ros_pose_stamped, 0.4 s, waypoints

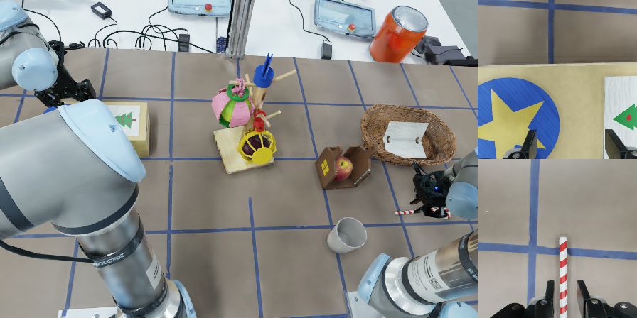R 353 -516 51, 0 0 -100, 100 7 0, 25. L 623 488 147, 0 -21 -98, 3 -98 21, 66. Camera 1 199 954, 49 -16 -86, -8 -99 14
right_pose: {position: {x: 0.3525, y: -0.5164, z: 0.0506}, orientation: {x: -0.684, y: -0.730, z: -0.001, w: 0.001}}
right_gripper: {position: 0.0250}
left_pose: {position: {x: 0.6226, y: 0.4882, z: 0.1474}, orientation: {x: 0.994, y: 0.014, z: 0.000, w: 0.108}}
left_gripper: {position: 0.0663}

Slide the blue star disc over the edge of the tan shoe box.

right_pose: {position: {x: 0.3527, y: -0.5166, z: 0.0508}, orientation: {x: -0.684, y: -0.730, z: -0.002, w: 0.001}}
right_gripper: {position: 0.0256}
left_pose: {position: {x: 0.6226, y: 0.4820, z: 0.1361}, orientation: {x: 0.994, y: 0.014, z: 0.001, w: 0.107}}
left_gripper: {position: 0.0249}
